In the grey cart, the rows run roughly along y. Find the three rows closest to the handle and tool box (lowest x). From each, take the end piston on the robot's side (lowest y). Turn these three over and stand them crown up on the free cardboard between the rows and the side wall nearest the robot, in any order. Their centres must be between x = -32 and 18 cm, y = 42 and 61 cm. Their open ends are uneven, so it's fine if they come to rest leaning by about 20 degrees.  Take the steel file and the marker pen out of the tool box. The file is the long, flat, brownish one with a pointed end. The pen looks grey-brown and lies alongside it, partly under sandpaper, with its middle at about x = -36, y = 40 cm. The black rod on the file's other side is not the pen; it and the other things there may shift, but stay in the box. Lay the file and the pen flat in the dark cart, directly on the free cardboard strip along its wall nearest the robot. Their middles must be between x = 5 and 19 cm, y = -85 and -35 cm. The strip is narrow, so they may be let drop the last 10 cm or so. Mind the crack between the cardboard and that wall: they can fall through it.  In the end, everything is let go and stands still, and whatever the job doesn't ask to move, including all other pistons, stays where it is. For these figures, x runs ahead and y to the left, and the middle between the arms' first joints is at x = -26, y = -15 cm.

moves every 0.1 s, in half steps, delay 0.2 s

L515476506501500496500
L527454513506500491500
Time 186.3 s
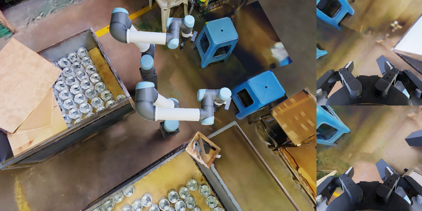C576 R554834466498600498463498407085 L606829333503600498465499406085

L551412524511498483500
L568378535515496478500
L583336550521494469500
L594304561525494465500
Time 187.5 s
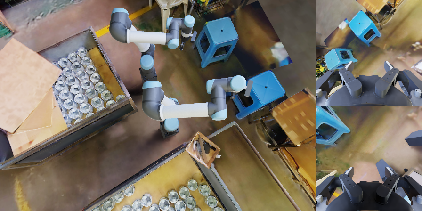C576 R554834466498600498463498407085 L630772352537590525479534409085

L494244618544468459500
L480246621545466462500
L460250624547462463500
L447254625549458463500
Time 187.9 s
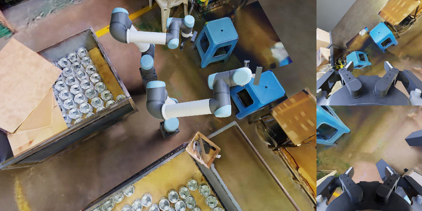C576 R554834466498600498463498407085 L632736367549574547499554416085

L428264624550454466500
L416274622551452468500
L403294615550450472500
L396310607550448477500
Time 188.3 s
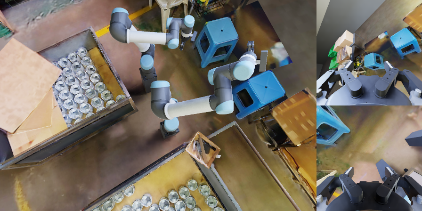C576 R554834466498600498463498407085 L627710380549557566519567428085

L387328595549446480500
L383340585547444484500
L377350572548444487500
L375358561547444489500
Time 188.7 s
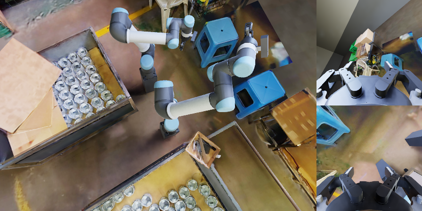C576 R554834466498600498463498407085 L615686393538536585540577450085

L370364548547444490500
L367368538544442492500
L364372524544442492500
L359374513544442492500
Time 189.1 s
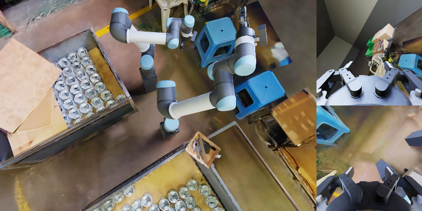C576 R554834466498600498463498407085 L600669401518516597553582477085

L356376499544442492500
L352378487542440491500
L347380474542440491500
L340384463541438488500
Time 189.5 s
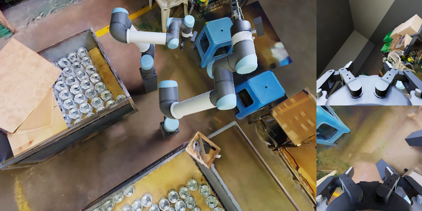C576 R554834466498600498463498407085 L583653404494498600558581505085

L330388451540436486500
L321390441540436481500
L306398426539436472500
L294406417540436464500
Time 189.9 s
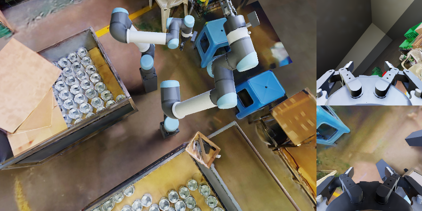C576 R554834466498600498463498407085 L561637399465480592556574537085

L273428422536448452500
L255450429533460442500
L241476443533474433500
L232496455530484428500
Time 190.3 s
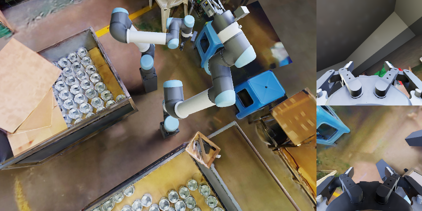C576 R554834466498600498463498407085 L539627391443474578555559559085

L230516460529492427500
L226532463527496427500
L228542464529498427500
L227550462530498428500
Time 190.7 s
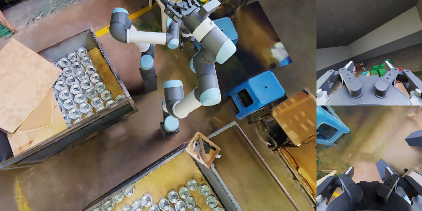C576 R554834466498600498463498407085 L503626385430485570564530571085

L227556457533496433500
L228558453531494437500
L232566450530494439500
L234574449529492443500
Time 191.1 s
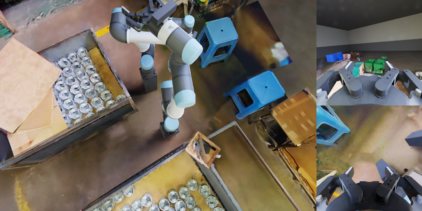C576 R554834466498600498463498407085 L474631381427496568568505573085

L240588445530492441500
L244600440530490439500
L253614429532484435500
L261626419531480433500
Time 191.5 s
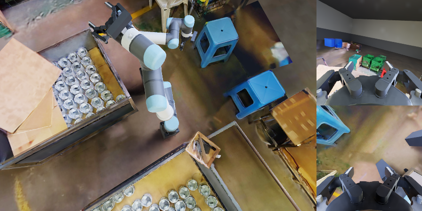C576 R554834466498600498463498407085 L442640375425506566564479574085

L273638404533474431500
L284648394534470430500
L299658378535464428500
L313666369537460427500
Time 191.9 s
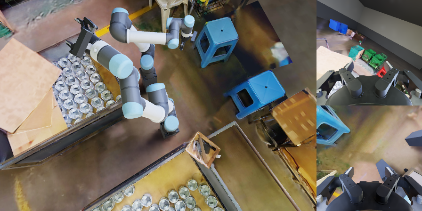C576 R554834466498600498463498407085 L410656364424520561546450573085

L333674357537454427500
L346682349537450427500
L367688340537446427500
L383692334537444427500
